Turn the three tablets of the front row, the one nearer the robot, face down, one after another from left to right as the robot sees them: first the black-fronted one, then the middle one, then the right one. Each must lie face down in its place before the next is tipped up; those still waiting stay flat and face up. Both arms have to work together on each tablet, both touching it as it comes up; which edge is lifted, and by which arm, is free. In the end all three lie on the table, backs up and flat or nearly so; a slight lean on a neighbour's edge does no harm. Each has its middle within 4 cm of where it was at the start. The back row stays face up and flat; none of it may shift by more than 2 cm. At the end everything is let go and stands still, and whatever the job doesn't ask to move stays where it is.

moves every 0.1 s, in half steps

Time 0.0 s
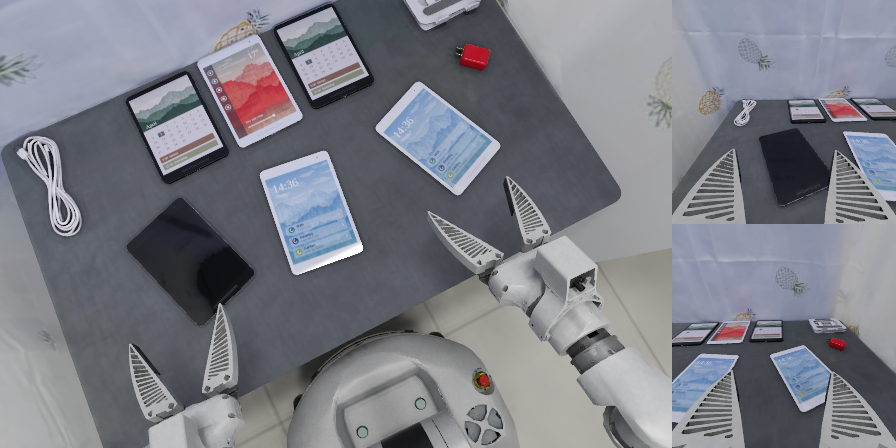C579 R547659290461547579591504542118e602637144 L443659245461541583591503542119e497637096 E500533

B505499499 E502501
B510499499
B515498500
B519497500
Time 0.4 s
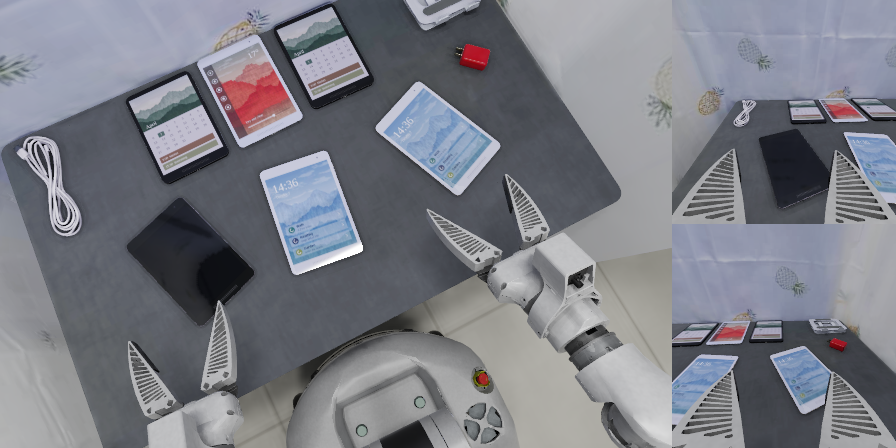C579 R547659292461547579591504542118e602637145 L442659246461541583591503542119e497637098 E500533

B521497500
B522496500
B522496500
B522496500
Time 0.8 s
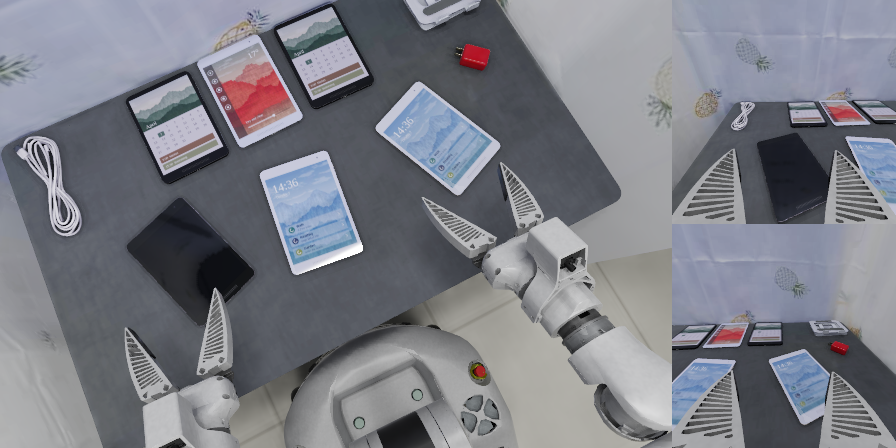C579 R545659296461547579591504542118e600637150 L441659251461541583591503542119e495637102 E500533

B522496500
B522496500
B522496500
B522496500
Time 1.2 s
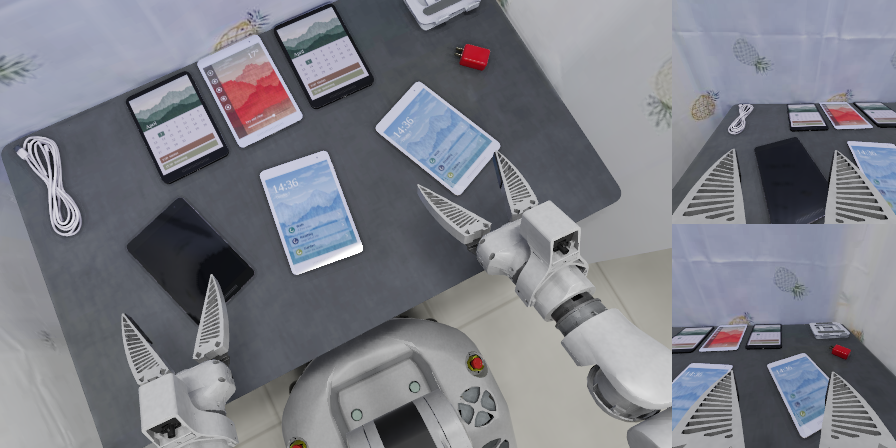C579 R544659301461547579591504542118e599637155 L439659256461541583591503542119e494637107 E500533

B522496500
B522496500
B522496500
B522496500
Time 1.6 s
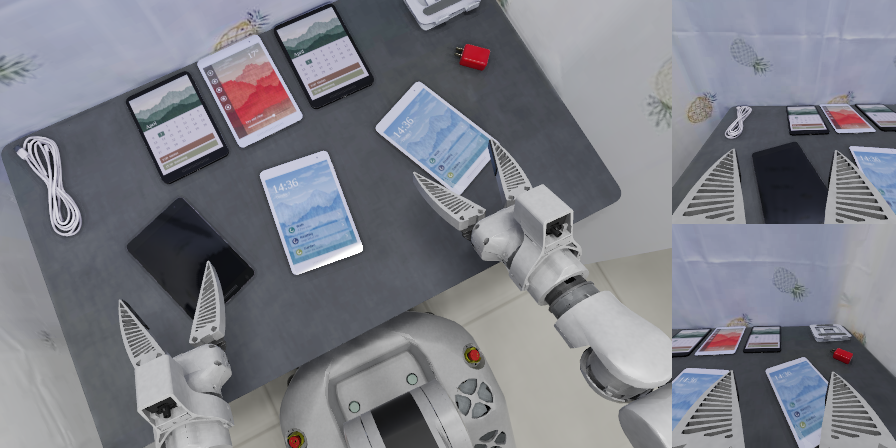C579 R542659306461547579591504542118e597637160 L438659260461541583591503542119e492637112 E500533

B522496500
B522496500
B522496500
B522496500
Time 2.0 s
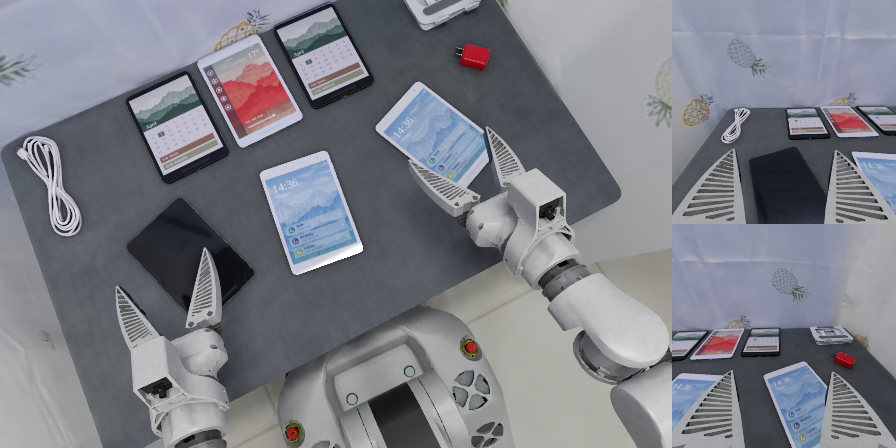C579 R541659311461547579591504542118e596637164 L436659265461541583591503542119e491637117 E500533

B522496500
B522496500
B522496500
B522496500
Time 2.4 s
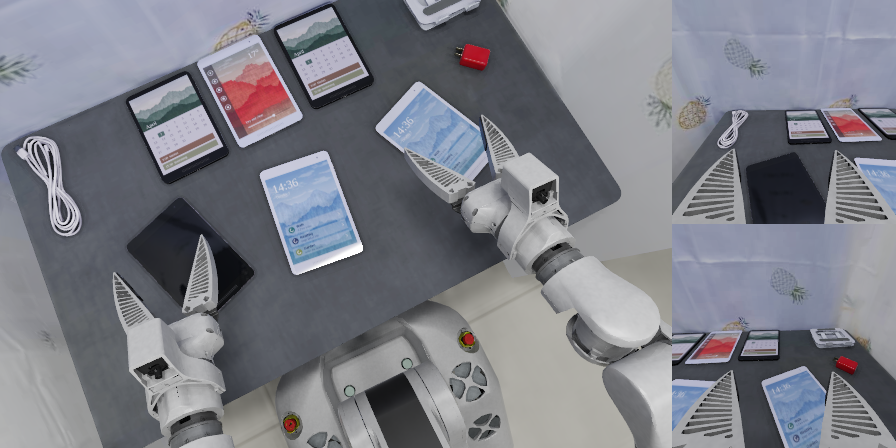C579 R539659316461547579591504542118e594637169 L435659270461541583591503542119e489637121 E500533

B522496500
B522496500
B522496500
B522496500
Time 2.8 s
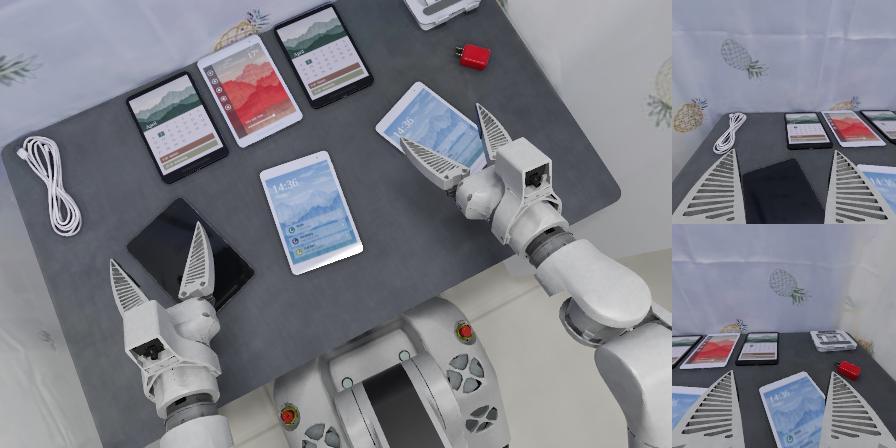C579 R538659321461547579591504542118e593637174 L433659275461541583591503542119e488637126 E500533

B522496500
B522496500
B523496500
B523496500
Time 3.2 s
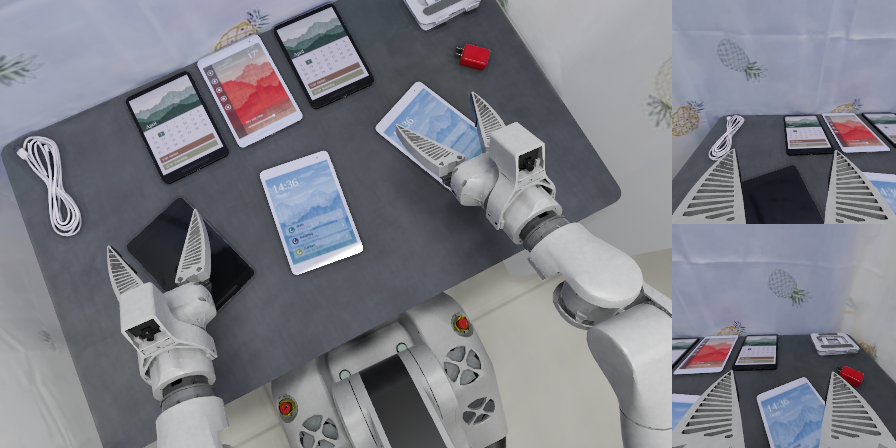C579 R536659325461547579591504542118e591637179 L432659280461541583591503542119e486637131 E500533

B523496500
B522496500
B522496500
B522496500
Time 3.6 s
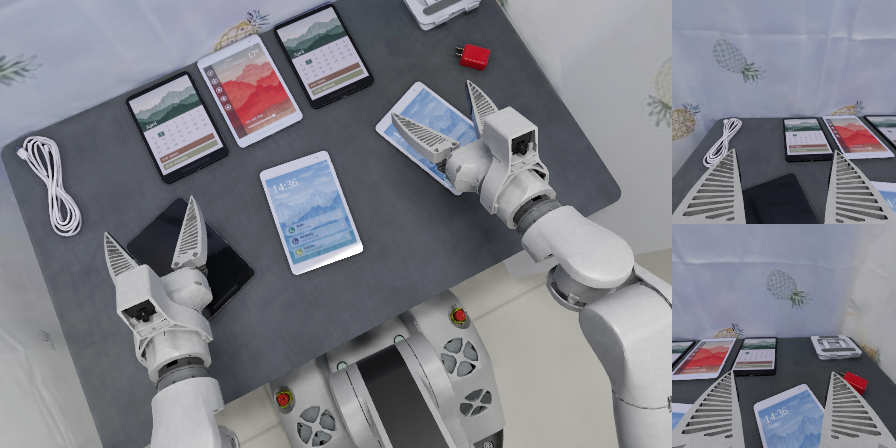C579 R535659330461547579591504542118e589637184 L430659285461541583591503542119e484637136 E500533

B522496500
B522496500
B522496500
B522496500
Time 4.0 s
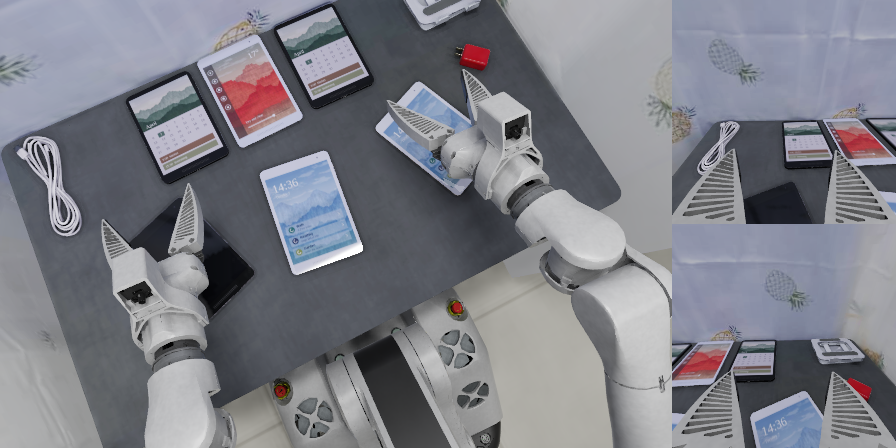C579 R533659335461547579591504542118e588637189 L429659289461541583591503542119e483637141 E500533

B522496500
B522496500
B522496500
B522496500
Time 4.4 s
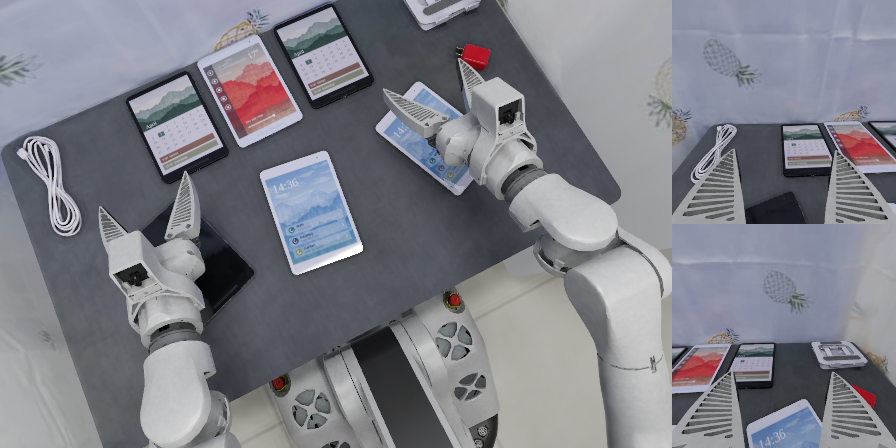C579 R532659340461547579591504542118e586637193 L427659294461541583591503542119e481637146 E500533

B522496500
B522496500
B522496500
B522496500
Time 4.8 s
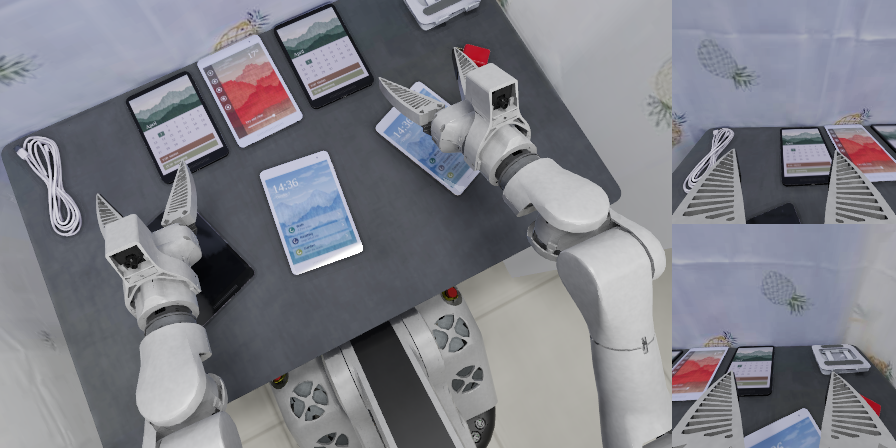C579 R530659345461547579591504542118e585637198 L426659299461541583591503542119e480637150 E500533

B522496500
B522496500
B522496500
B523496500
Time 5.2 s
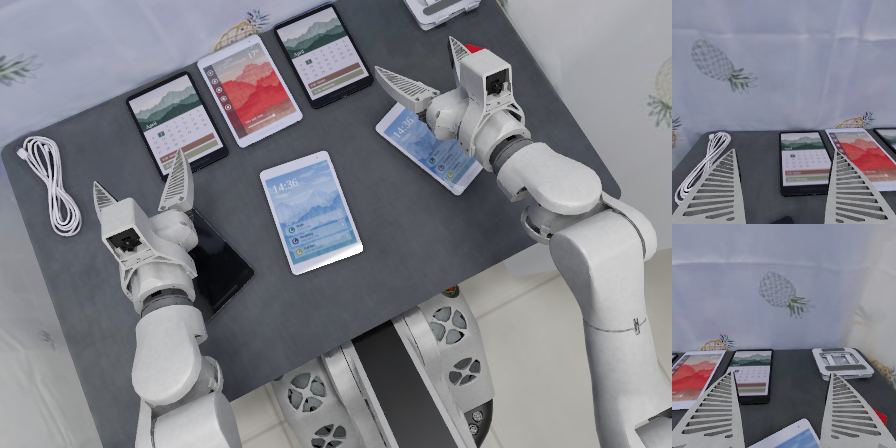C579 R529659350461547579591504542118e583637203 L424659304461541583591503542119e478637155 E500533

B523496500
B523496500
B522496500
B522496500
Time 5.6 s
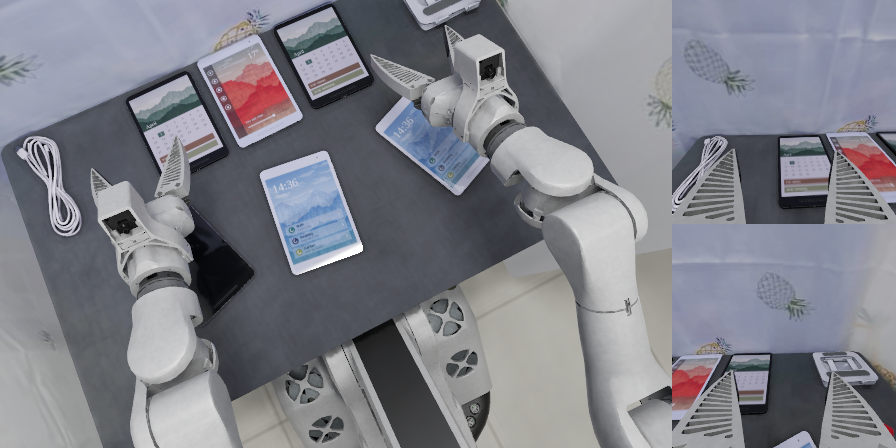C579 R527659355461547579591504542118e582637208 L423659309461541583591503542119e477637160 E500533

B517496500
B512497500
B508498500
hold
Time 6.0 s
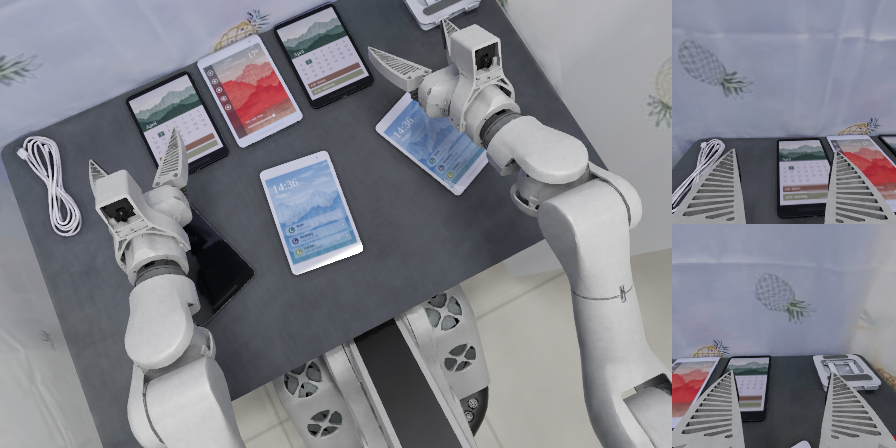C579 R526659358461547579591504542118e581637211 L422659312461541583591503542119e476637163 E500533

hold
hold
hold
hold
R482506485500492500460 L506504481508494493460
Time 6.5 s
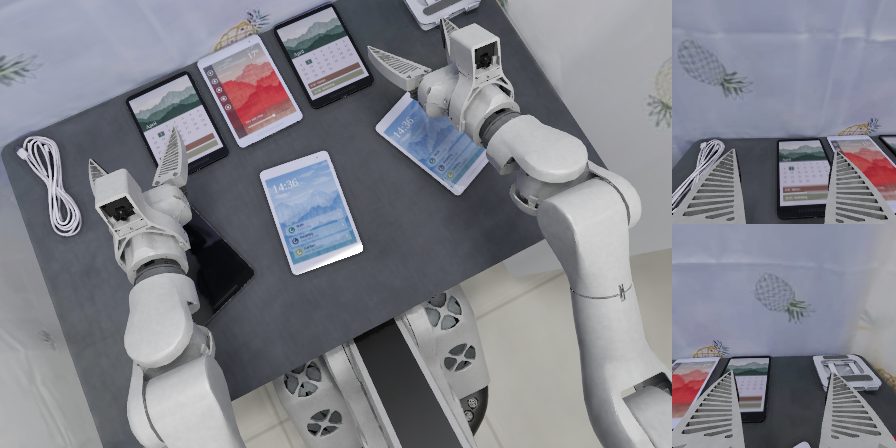C579 R526659358461547579591504542118e581637211 L422659312461541583591503542119e476637163 E500533

R466510469500484500460 L514508460515490482460
R452514456500482500460 L525518445516488479460
R449516453501482498466 L528518438517488481465
R452516456500484500475 L526518444515490482474
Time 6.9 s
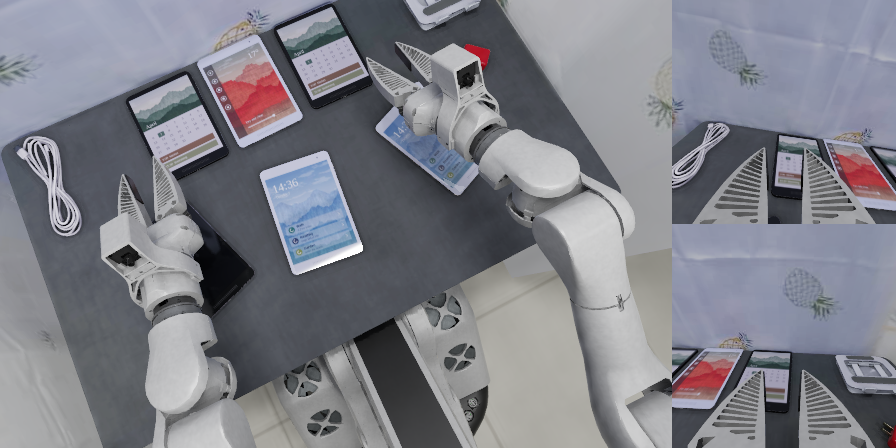C579 R516661349451547574584504553042e584639209 L425661301459535584586485549042e489644153 E500533

R455516458502484501495 L522520442515490482495
R447516452502484501500 L524516438517490481500
R446518449500484500500 L525520435515490481500e549514426
R466510469500490500500 L518516460509494489500e515506448
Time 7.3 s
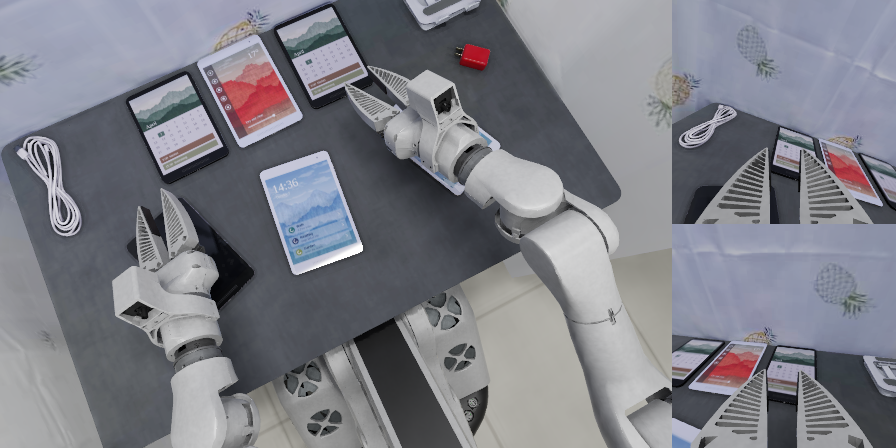C579 R507664341444546569579504561039e586641206 L430662291458531585580470551038e499647142 E500533

R467510470500488500500 L512516455509494491500
R451512458500484500500 L518512445514492484500
R445518451500482500500 L523518434515490481500
R468514468500490500500 L516514459509494489500e511498446
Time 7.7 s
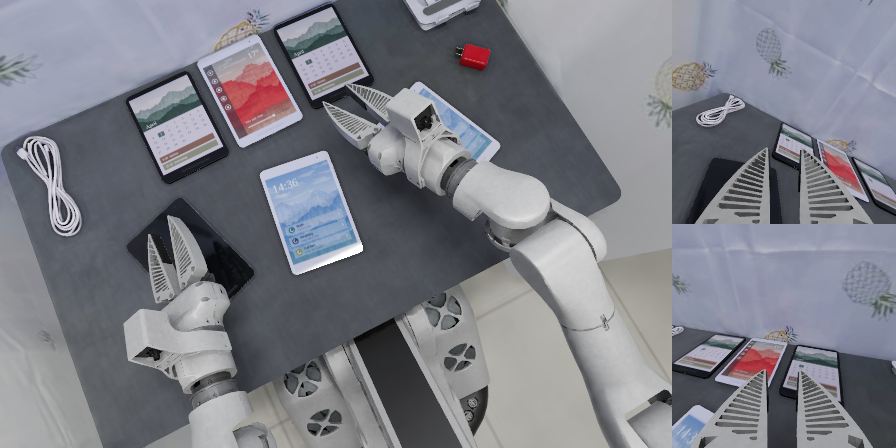C579 R498666333437546563572504569039e587642204 L433665280456528585574457552038e507647130 E500533

R468516468500490500500 L513514457509494489500e501496439
R452516456500486500500 L515512443513492486500
R446520449500484500500 L521518430515492482500
R468514470500490500500 L513514456510494487500e509490447
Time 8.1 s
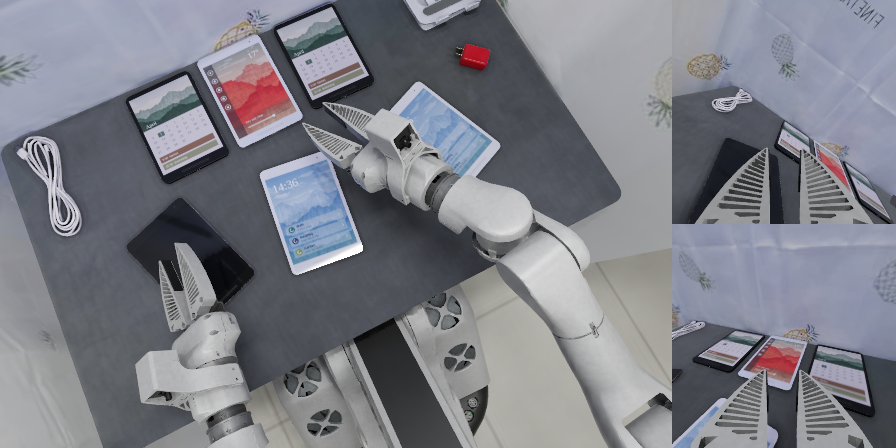C579 R490668326432545558566503575039e588642203 L437666270455524586566445551038e512645118 E500533

R468514468500488500500 L513514457510494487500e500488443
R454516457500484500500 L517514444513494486500
R446518449500484500500 L522520433515492482500
R468512470500490500500 L512514455509494489500
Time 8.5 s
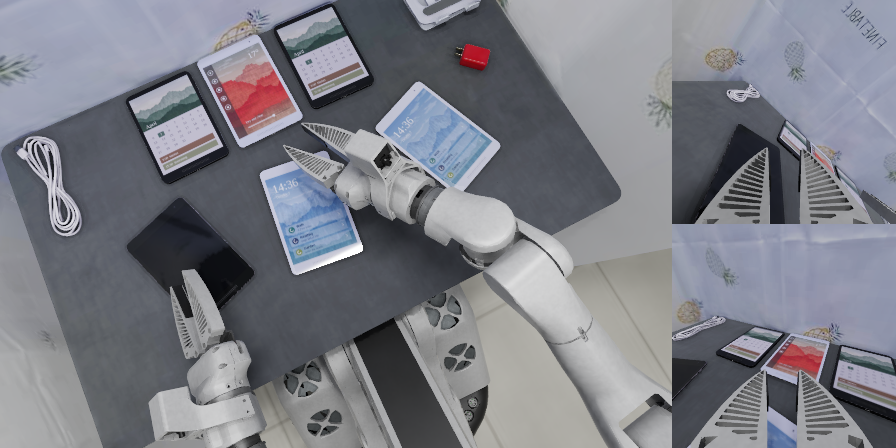C579 R482670318427545552559503581039e589643202 L440668261454521586559435548038e515642109 E500533

R467510472500490500500 L512514455509496489500e496482450
R455512460500486500500 L517510444516494483500e496474437
R445514453500482500500 L521522430515494482500
R468508474500490500500 L515518456507496490500
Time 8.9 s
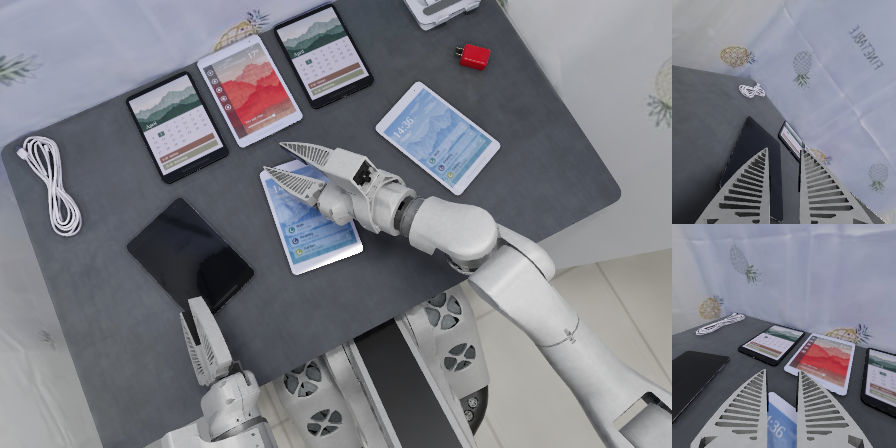C579 R473673310422545544551503586039e588642203 L444670250453517586550424542038e518637097 E500533

R468506474502490501500 L514518456508496488500
R453510459502486501500 L519512445516494483500e504472453
R445514451501482498500 L518520431517492481500e501466445
R468508474501490498500 L512518455507496490500
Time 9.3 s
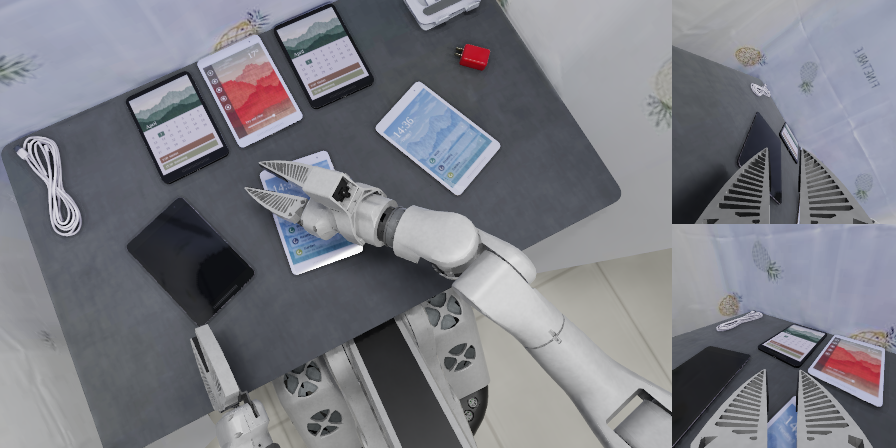C579 R465675303419545537543503590039e587642203 L447671241451513586540416536038e520633091 E500533

R467506476502490501500 L515516456507498490500
R452510461502486501500 L520512446516498485500
R444512450500482500500 L520520432517494481500e507466459
R467506472500490500500 L512518455508496488500e492478470
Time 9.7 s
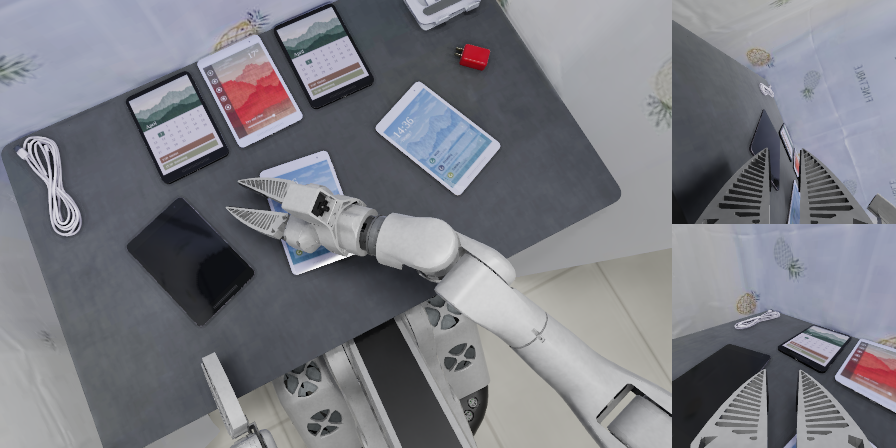C579 R456678295416545530534503594039e585641205 L450673230450510586530409528038e522627084 E500533

R466506474502490501500 L515516456507498490500
R452510461502486501500 L520512446514498484500
R444512453502482501500 L522520433515496481500
R466504474500490500500 L513516457509498489500
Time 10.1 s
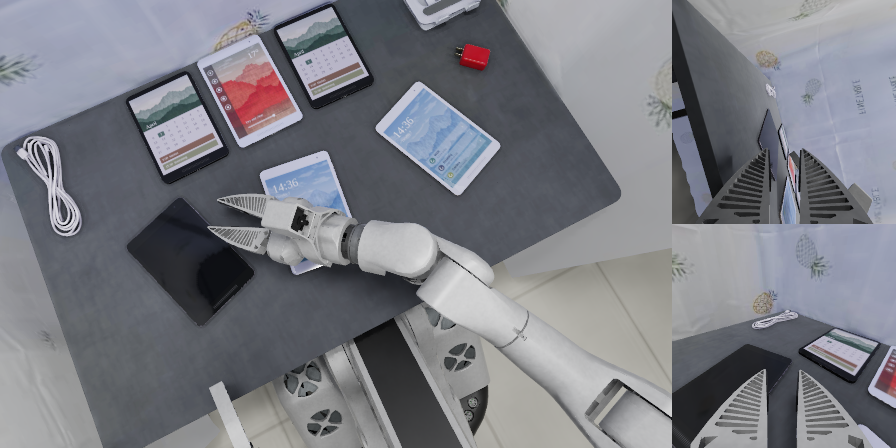C579 R448680287413544522526502597039e582639206 L454675220450507586521404519038e523622079 E500533

R466504474500490500500 L515518458509498489500e489484480
R458510466500488500500 L518514451514498484500e488480477
R457508465502488501500 L519518449510498487500
R465506471502490501500 L516514459509500489500
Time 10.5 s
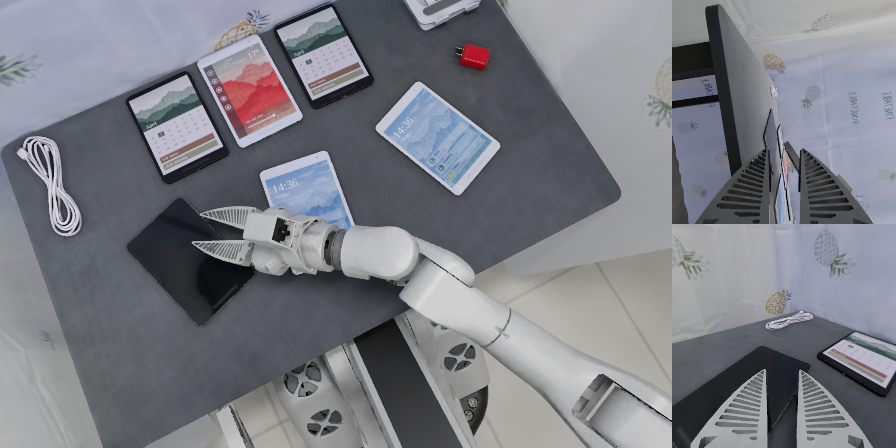C579 R441682281412544516519502598039e578638207 L457677212449503586512401511038e523619076 E500533

R476504480502492501500 L510510474506500492500
R481502485500492500500 L509508480505500494500
R481502485500492500500 L509506480506500492500
R482500485502494501500 L506508481506500492500
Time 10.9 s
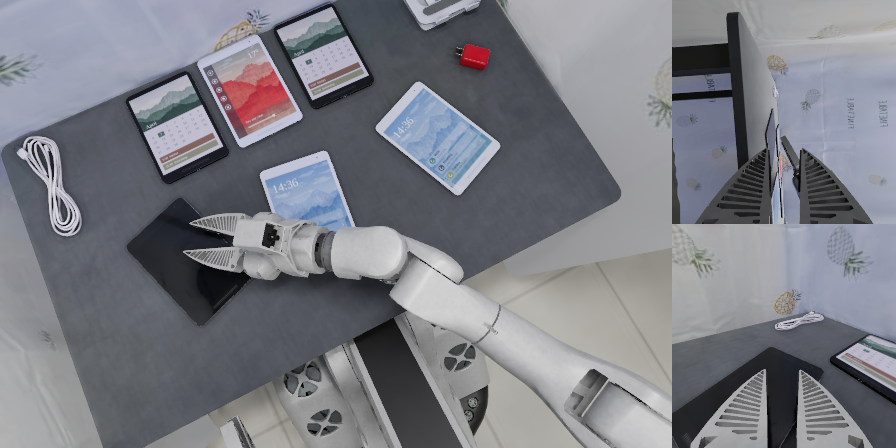C579 R438683278411544512514502599039e576636209 L458677208449502586507400507038e523618074 E500533

R486500487502494501500 L505506485505500494500
R488502488 L506506487
R487502490500496500500 L506506487504500495500e487496494
R487502490500494500500 L504506486504500495500e485498493
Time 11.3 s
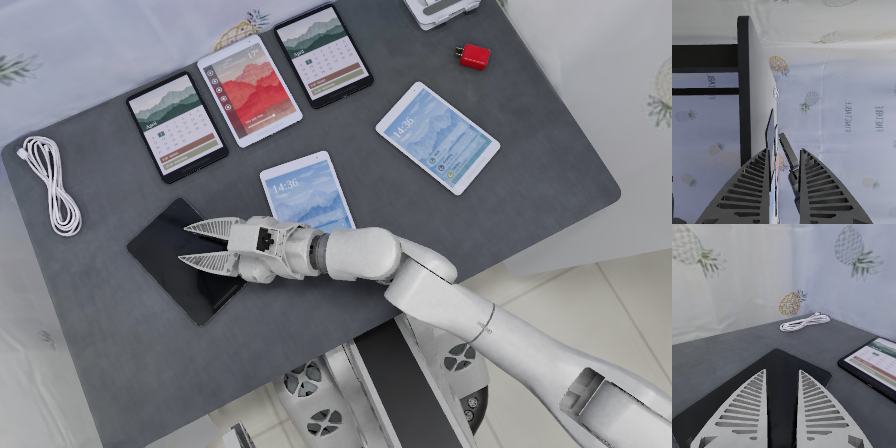C579 R435683276410544509511502599039e575635209 L459678205449501586503400503038e522617073 E500533

R487502490 L506506487503500497500
R490500493 L502504490
R495500496 L502504496
hold
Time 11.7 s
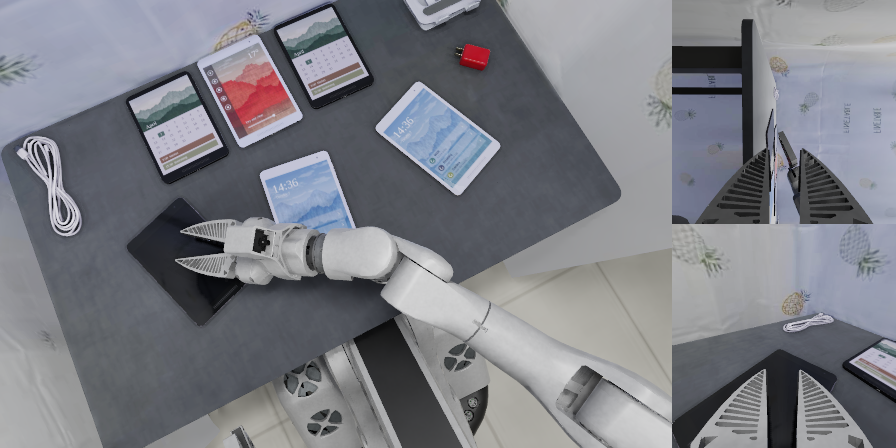C579 R434683275410543508509502600039e573634210 L459679203448500586502400502038e521617073 E500533

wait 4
R498516499 L500512504
R498530499 L497522507
R500532500 L493538515
R501526503 L490548517
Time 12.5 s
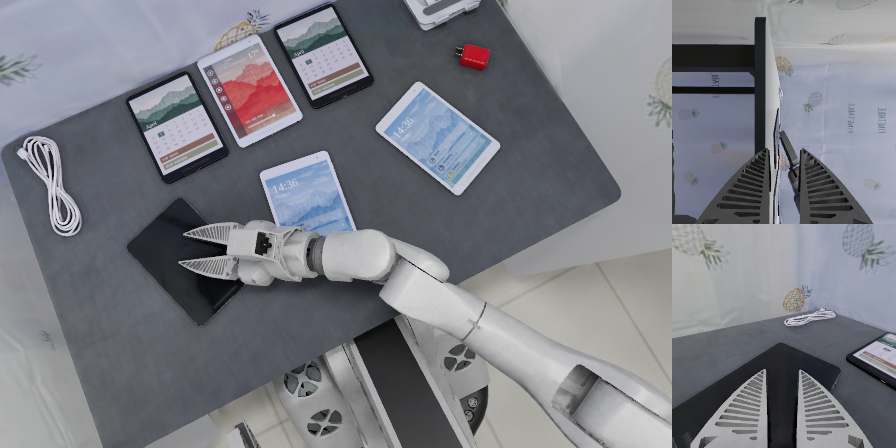C579 R434688275410543507509502600039e572634210 L459685204449501586501400502038e519620076 E500533

R504522502 L488544517
R508524501 L489534515
R514524489 L491516509
R517522477 L493502506
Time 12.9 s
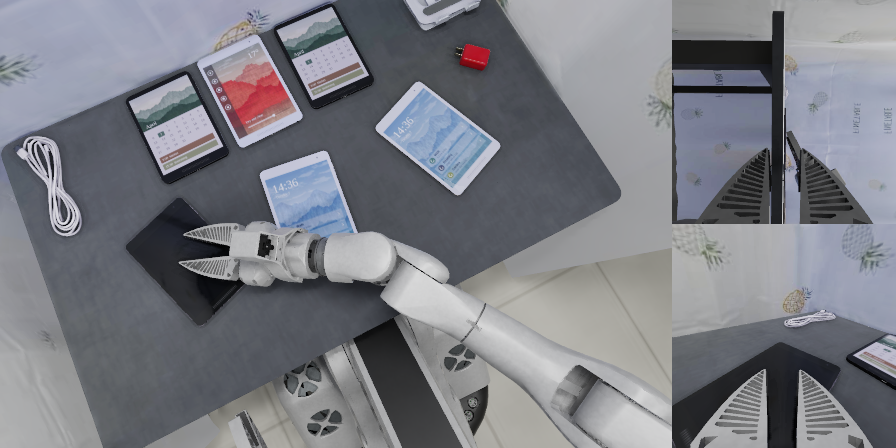C579 R434689274409542508509501600039e573635209 L458691207449501586501400502038e517625080 E500533

R520522461 L495498502
R522522451 L496500500
R524522443
R525522441
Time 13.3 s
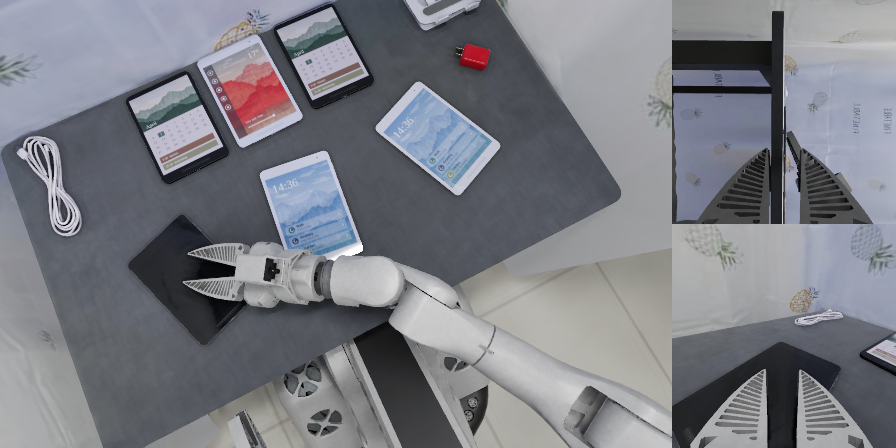C579 R436689265409542508509501600039e579639202 L458691207449500586502400501038e517625080 E500533

R525522441
R525522441
R525522439
R525522439
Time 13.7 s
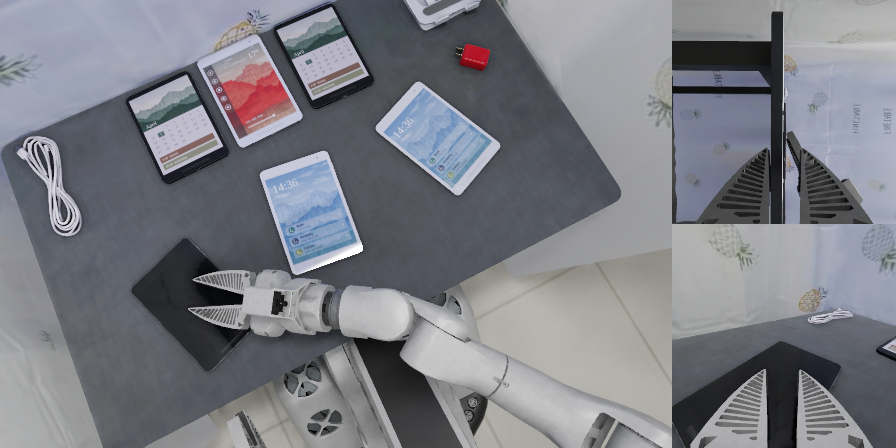C579 R439689254409542508509501600039e585643194 L457691207448500586502400501038e517625080 E500533

R527522440
R527522440
R525522439
R525522439
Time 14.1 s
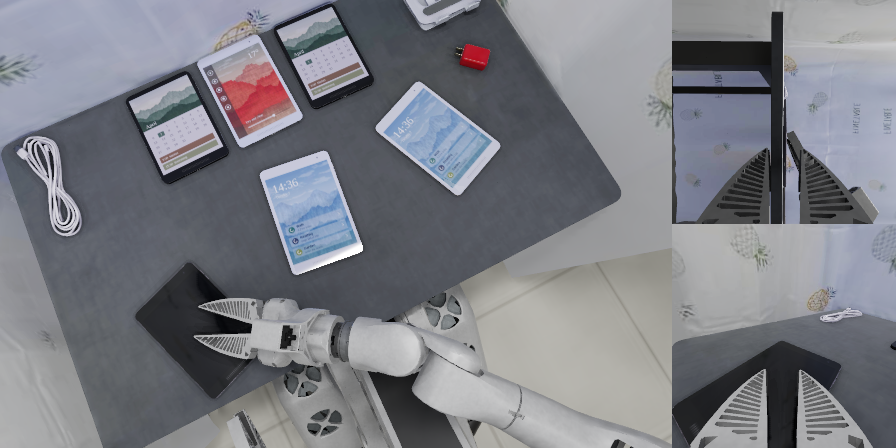C579 R442689242409541508509501600039e591646186 L457691207448500586502400501038e517625080 E500533

R525522441
R526522444
R519522463
R519522467
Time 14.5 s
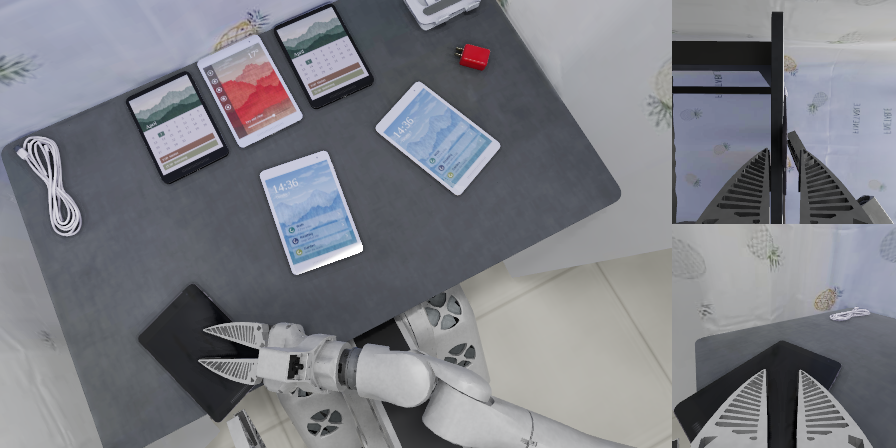C579 R445689234409541508509501600039e595647180 L457691207448500586502400501038e517625080 E500533

R520522465
R518522464
R516522474
R514522478
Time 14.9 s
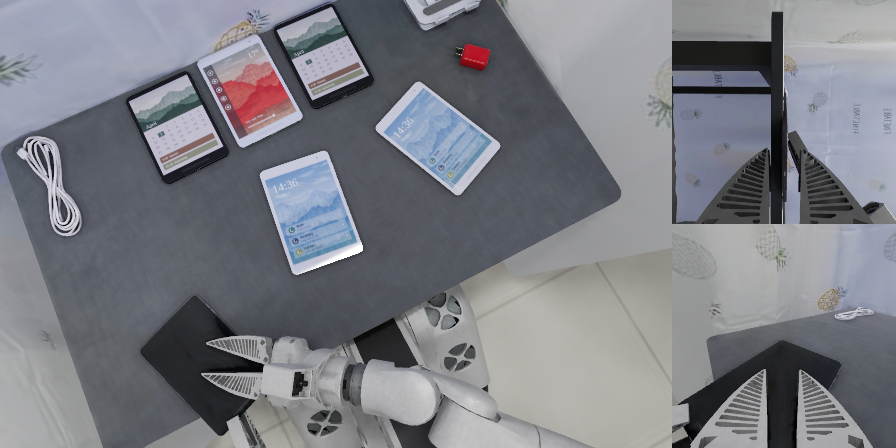C579 R446689229409541508509501600039e597647177 L457691207448500586502400501038e517625080 E500533

R515522481
R515522481
R515522482
R513522482
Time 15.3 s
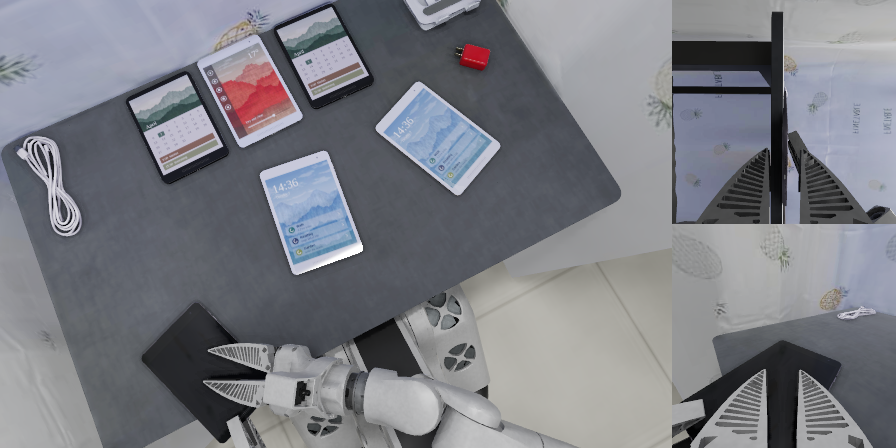C579 R447689226409541508509501600039e599647175 L457691207448500586502400501038e517625080 E500533

R515522482
R514522484
R511522490
R511522494
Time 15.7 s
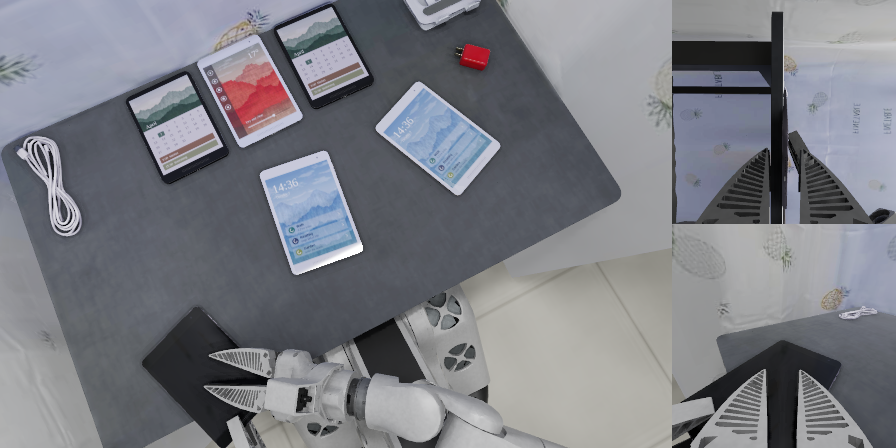C579 R447689224409541508509501600039e599647174 L457691207448500586502400501038e517625080 E500533

R511522496
R511522496
R511522496
R511522496
R511522496
R511522496
R511522496
R511522496
R511522496
R511522496
R511522496
R508520497 L496500498
R508520497 L493502497
R507520499 L491502496
R505518498 L493500497
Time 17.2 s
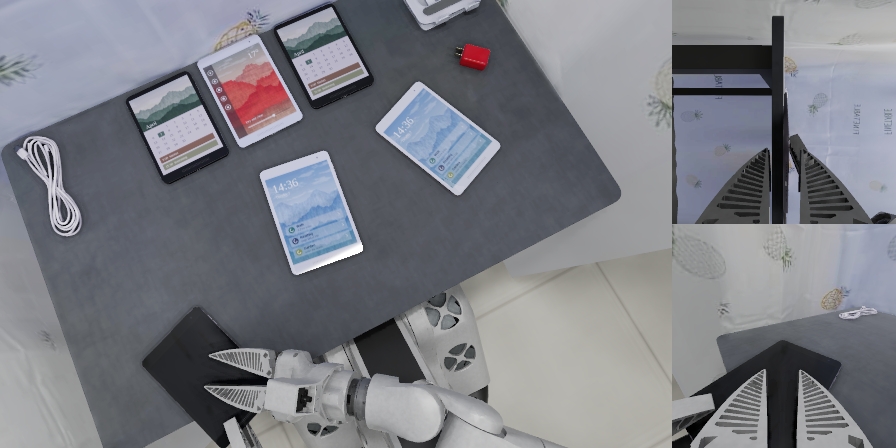C579 R447689224409541508509501600039e599647174 L456691206448500586502400502038e516625080 E500533

R505518498 L496500498501500498461
R507520499 L500500500501500498461
R507520499 L500500500501500498482
R507520499 L500502500499500497493
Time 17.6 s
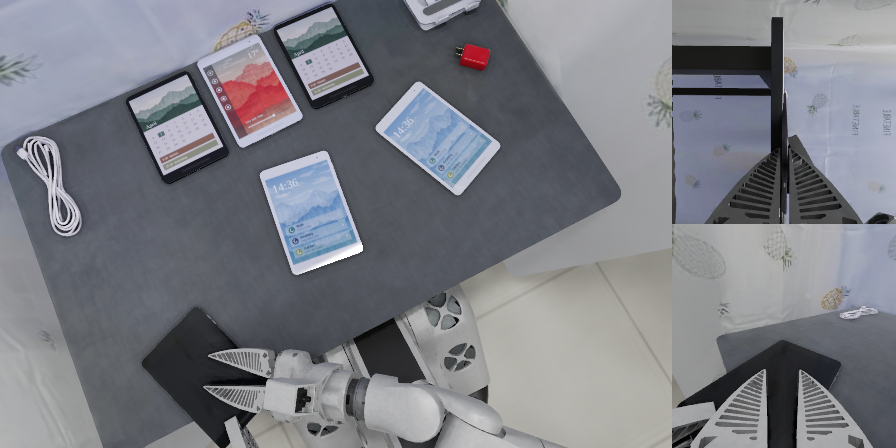C579 R447689224409541508509501600039e599647174 L456691206448500586502400501008e516625080 E500533

R507518499 L500502500499500497493
R507518499 L500502500500500500493
R505514498 L501496498498500505493
R501508498 L501490498493500510493
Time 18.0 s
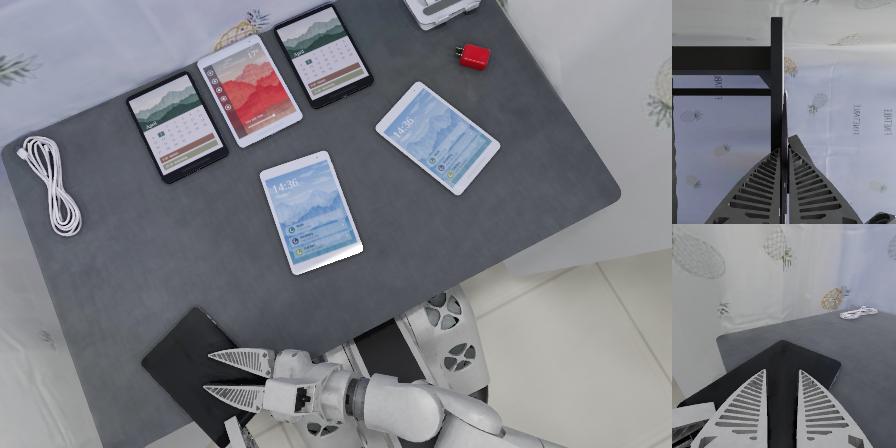C579 R447689224409542508509501600039e599647174 L455690206448501586503400503008e516625079 E500533

R500494500 L500478500490500517493
R502484501 L501468503487500525493
R499474506 L500460509484500530492
R497468512 L498456514482500534493
